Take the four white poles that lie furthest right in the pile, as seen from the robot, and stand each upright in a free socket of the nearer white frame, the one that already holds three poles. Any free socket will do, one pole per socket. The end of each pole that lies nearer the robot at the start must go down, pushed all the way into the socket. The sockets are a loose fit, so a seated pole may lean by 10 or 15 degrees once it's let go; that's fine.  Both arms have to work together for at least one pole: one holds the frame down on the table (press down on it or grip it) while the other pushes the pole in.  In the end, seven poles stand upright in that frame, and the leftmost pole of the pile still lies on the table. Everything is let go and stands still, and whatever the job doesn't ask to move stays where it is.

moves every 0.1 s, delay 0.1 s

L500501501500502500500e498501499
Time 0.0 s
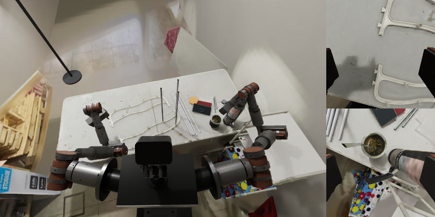C558 R605758411499596527576483563072e649740356 L378788406500597524578485561072e407768338

L501504506502508502500e493504496
L502508511504515503500e488508492
L504512513505522504500e482510489
L506516515506528506500e476512486
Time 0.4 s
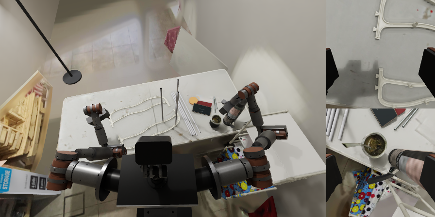C558 R605758411499596527576483563072e649740356 L379791412502595531592485537072e402771335

L511521515506533506500e471514482
L516525511506537506500e467514480
L521528506507539505500e465513477
L527531500506541504500e464512475
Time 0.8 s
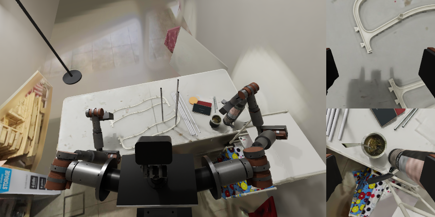C558 R605758411499596527576483563072e649740356 L386799417512592537599492488072e391775328

L531534492506541503500e462509474
L534535484506540501500e462507472
L535535475505538500500e463505472
L534534469505535498500e465503473
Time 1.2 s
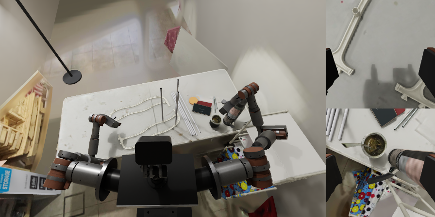C558 R605758411499596527576483563072e649740356 L401813412532589533575499433072e376779317

L531532465504531496500e467501474
L527528463503526495500e470499477
L523523464503522496500e475498480
L518519468502518496500e480497484
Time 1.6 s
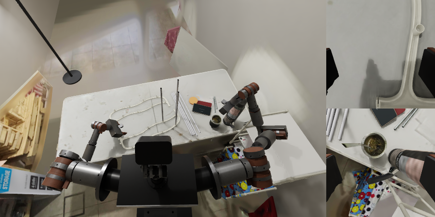C558 R605758411499596527576483563072e649740356 L413824399548584523542501409072e365779308

L513514475501512496500e485497489
L507508485500506498500e490498493
L503503493e496499498
L501501497
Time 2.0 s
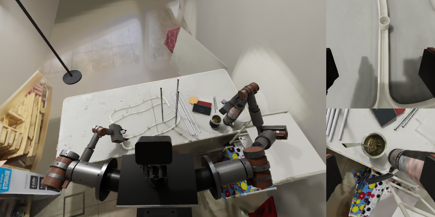C558 R605758411499596527576483563072e649740356 L417828392553583518531501405072e360778304

L501501498
L501501498
L501501498
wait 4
R498502501e499500500
R493506503498501502500e496502502
R487513506495502504500e491503504
R480519508492502506500e487504506
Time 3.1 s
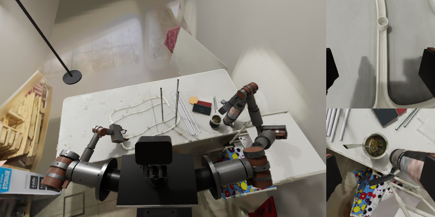C558 R601762413496597522578489562072e646741358 L417827392554582518531501405072e360778304

R474525509490503507500e484505508
R469531510489504507500e480506509
R465537509488504506500e477506510
R462542507486505505500e475504511
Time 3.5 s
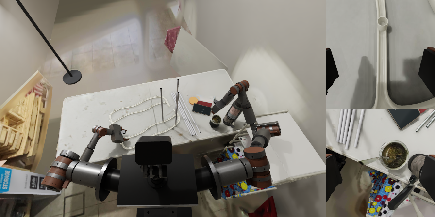C558 R590774417488599508581505558072e639743361 L417827392554582518531501405072e360778304

R461546504486505503500e473503512
R462548500486505501500e472502512
R464550497486505499500e471501512
R468551495488505497500e470499512
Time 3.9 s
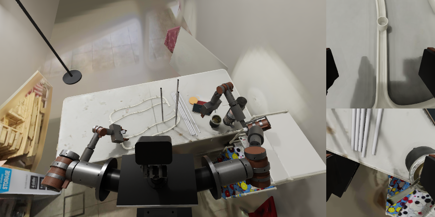C558 R574795417486598488586518548072e628744365 L417828392554582518531501405072e360778304

R474550493489505494500e471498511
R481547491491505492500e471496511
R487543492493504491500e474495510
R494539492494503490500e475494509
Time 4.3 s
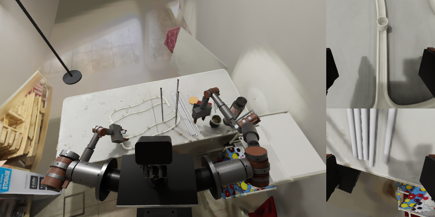C558 R566816414496597476591514539072e616743370 L417828392554582518531501405072e360778304

R499533494496503490500e478494508
R503527497498503491500e482495506
R505520498499502493500e486496505
R504513499500502495500e490497503
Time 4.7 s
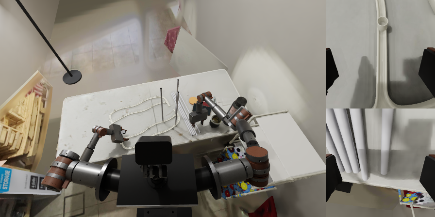C558 R567828412507596472594503535072e608741373 L417828392554582518531501405072e360778304

R503508499500501496500e494498502
R501503500e496499501
hold
hold
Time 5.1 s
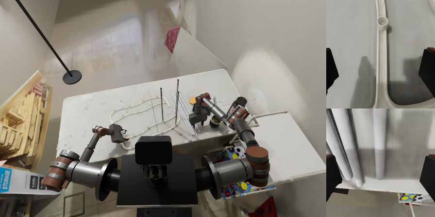C558 R568830412511595472594500534072e606740373 L417828392554582518531501405072e360778304

hold
hold
R499503500500500501460 L499502500500500500460
R498506501500500501460 L499504499500500500460
R498507501500500500475 L498505498500500500478
